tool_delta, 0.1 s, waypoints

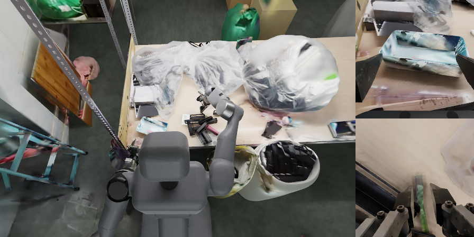R 174 1314 840, -12 99 12, 69 0 72, 24. L -270 1204 538, 16 27 95, 99 -1 -16, 88. Camera 1339, -2 86 51, 100 2 0

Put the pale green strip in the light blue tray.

R497499510500501499499 L500500500
